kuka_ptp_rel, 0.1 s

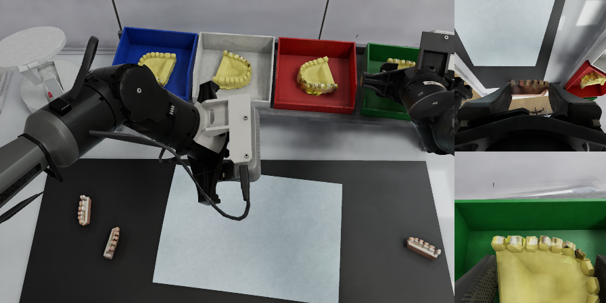R joints 11 104 -55 63 -19 -51, 481 -299 147, 79 -17 -59, -20 -98 1, 60. L joints -32 103 -80 -33 51 76, 308 -18 191, 8 -58 -81, 99 -1 11, 51. Camera 1 -1 770, 48 0 -88, -2 -100 -1

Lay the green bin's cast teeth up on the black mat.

R: PTP_REL {A1 1.95, A2 -1.92, A3 2.18, A4 -3.98, A5 -0.69, A6 3.01}
R: GRIP(45.9)
L: GRIP(39.7)
